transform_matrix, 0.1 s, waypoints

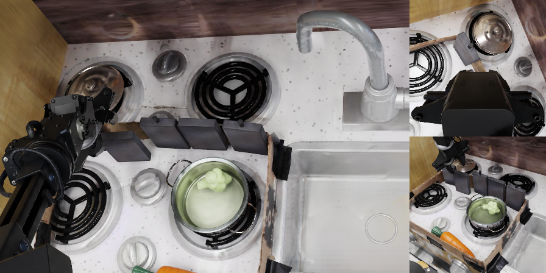R 310 132 101, 43 23 -87, 85 -44 30, 28. Camera 9 -191 705, 41 28 -87, 9 -96 -26
matrix: 0.311 0.846 0.433 0.310 0.869 -0.437 0.230 0.132 0.384 0.304 -0.872 0.101; gripper: 0.028

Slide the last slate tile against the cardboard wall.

matrix: 0.268 0.889 0.371 0.311 0.908 -0.362 0.212 0.131 0.323 0.280 -0.904 0.101; gripper: 0.026
